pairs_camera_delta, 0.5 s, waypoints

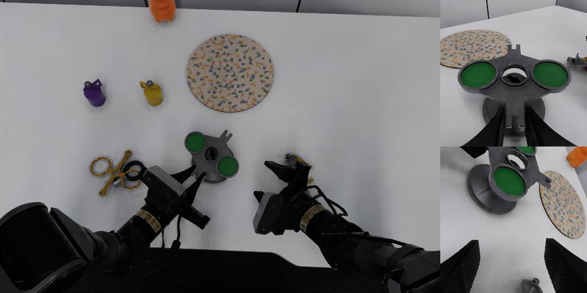R 90 67 814, -51 -43 75, 30 -90 -31, 60. L -49 58 836, 58 -56 59, 78 59 -20, 18. Camera 872, 0 -31 -95

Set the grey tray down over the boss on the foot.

R: position x=+0 y=+0 z=+0 grip=-1 | L: position x=+2 y=+0 z=+7 rotation rx=-0.9 ry=-0.5 rz=+0.2 grip=-18
